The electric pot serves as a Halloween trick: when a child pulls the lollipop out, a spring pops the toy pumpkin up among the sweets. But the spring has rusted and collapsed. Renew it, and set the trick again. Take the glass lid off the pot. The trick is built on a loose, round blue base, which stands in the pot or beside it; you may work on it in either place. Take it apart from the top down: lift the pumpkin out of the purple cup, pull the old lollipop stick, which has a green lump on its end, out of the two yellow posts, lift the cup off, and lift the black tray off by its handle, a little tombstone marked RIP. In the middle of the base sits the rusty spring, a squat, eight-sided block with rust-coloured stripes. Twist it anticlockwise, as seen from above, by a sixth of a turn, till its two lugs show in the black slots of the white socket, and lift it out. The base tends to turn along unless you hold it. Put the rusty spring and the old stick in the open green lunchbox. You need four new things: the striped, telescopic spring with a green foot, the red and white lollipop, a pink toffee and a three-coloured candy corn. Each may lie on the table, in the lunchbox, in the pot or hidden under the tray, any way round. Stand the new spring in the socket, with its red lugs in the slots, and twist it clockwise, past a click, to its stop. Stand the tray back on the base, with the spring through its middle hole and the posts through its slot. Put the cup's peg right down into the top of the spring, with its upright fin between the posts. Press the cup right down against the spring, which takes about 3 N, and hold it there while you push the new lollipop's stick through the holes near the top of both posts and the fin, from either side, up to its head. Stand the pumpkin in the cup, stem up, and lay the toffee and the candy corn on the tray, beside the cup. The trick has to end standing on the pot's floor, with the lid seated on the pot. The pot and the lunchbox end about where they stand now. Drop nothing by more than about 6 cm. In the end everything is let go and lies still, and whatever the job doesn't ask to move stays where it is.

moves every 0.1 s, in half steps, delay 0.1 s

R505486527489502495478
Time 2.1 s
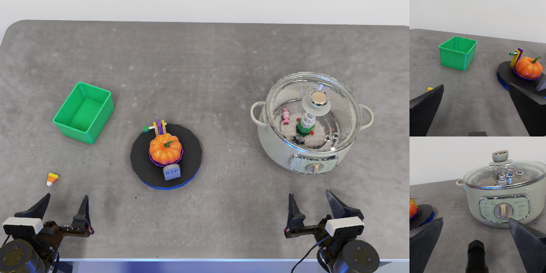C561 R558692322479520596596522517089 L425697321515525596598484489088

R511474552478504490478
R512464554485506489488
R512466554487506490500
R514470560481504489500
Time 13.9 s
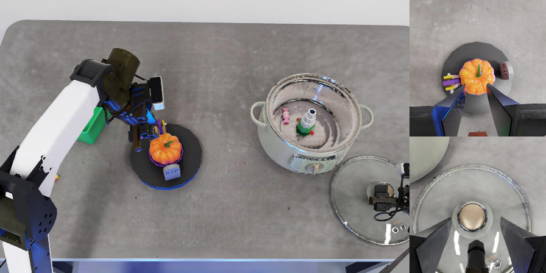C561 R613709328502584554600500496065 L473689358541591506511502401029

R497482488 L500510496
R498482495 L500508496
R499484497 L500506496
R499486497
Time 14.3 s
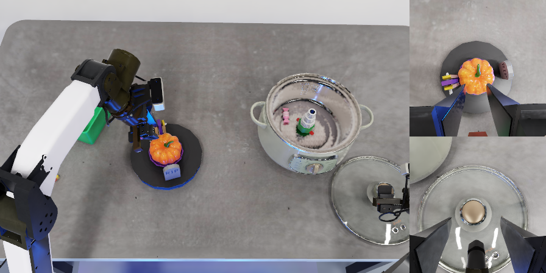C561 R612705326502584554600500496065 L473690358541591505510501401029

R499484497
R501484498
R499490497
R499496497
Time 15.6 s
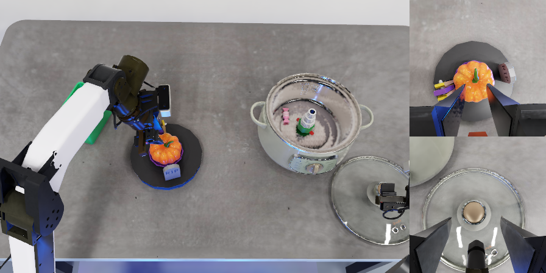C561 R612702326502585553600500497065 L476695357540592501505499400029

L515526505501504498500
L511514505
L509510504
L510510502
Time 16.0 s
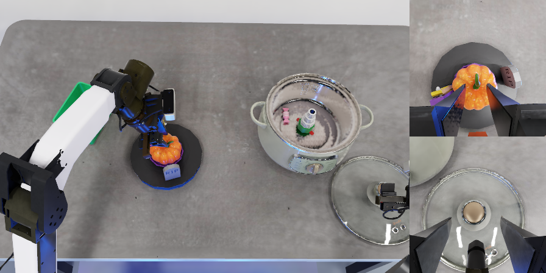C561 R612702326502585553600500497065 L478699358540592500503499400029

L510512502
L509512504
L507510503
L508508502
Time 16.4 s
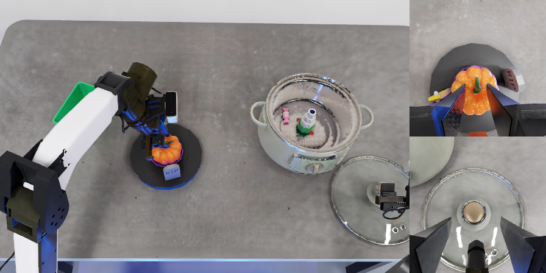C561 R612702326502585553600500497065 L479702358540592500502500400029

L507508503
L505506504
L503502504
L502500501501498498471
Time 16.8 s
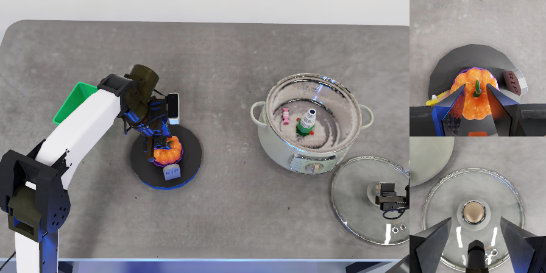C561 R612702326502585553600500497065 L480703358540591500502500400029

L502500501501498498471
L502496501500500500486
L501494503501500498495
hold
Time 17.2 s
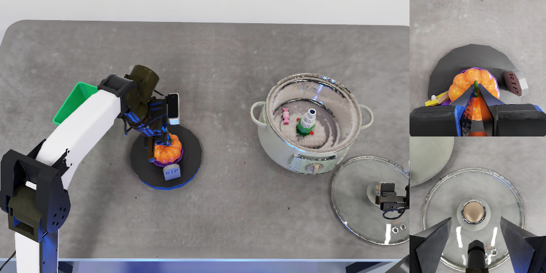C561 R612702326502585553600500497065 L480703358541591501502500400005

hold
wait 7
L501476498
L503454495
L502438492
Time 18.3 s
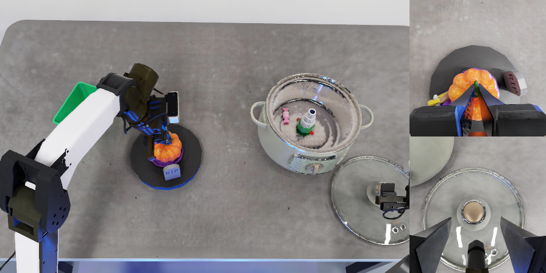C561 R612702326502585553600500497065 L480701358541591501503500400005

L501438487
L496442480
L490442473
L470464460
